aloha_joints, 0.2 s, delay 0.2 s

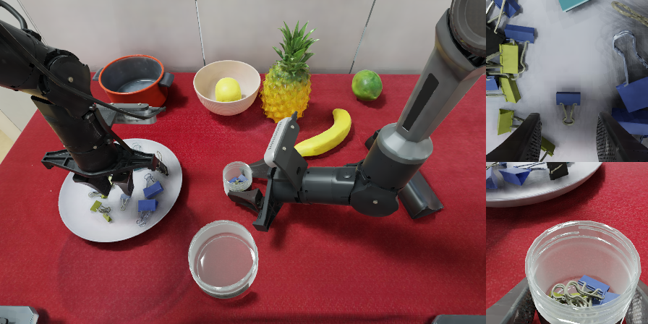R joints 29 131 -34 -41 -64 -3, 266 -8 26, 30 85 -44, 94 -34 -1, 51. L joints -21 103 -45 -2 38 -22, 238 201 53, -4 1 -100, 0 -100 -1, 32. Camera -2 -22 458, 59 2 -81, 2 -100 -1
[-0.374, 1.796, -0.785, -0.031, 0.667, -0.376, 0.32, 0.506, 2.281, -0.592, -0.722, -1.121, -0.049, 0.51]

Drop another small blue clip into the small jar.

[-0.379, 1.844, -0.748, -0.029, 0.570, -0.380, 0.31, 0.506, 2.281, -0.592, -0.722, -1.121, -0.049, 0.47]
